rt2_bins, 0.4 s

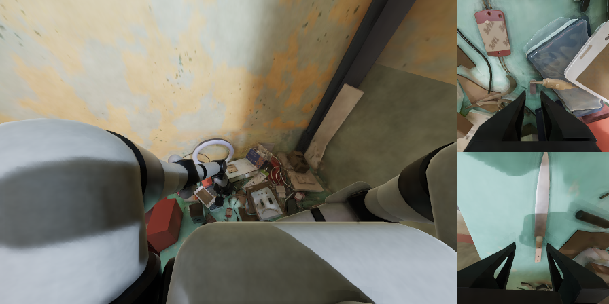R 221 -74 24, 3 -9 -100, 93 36 0, 56. L 442 79 21, -2 0 -100, 23 97 0, 26. Base. Camera 66 61 762, 70 -1 -72, 0 -100 1

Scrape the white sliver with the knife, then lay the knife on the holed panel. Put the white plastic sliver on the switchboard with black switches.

0 128 128 126 128 128 128 92 128 127 127 128 128 127 180 128 128 128
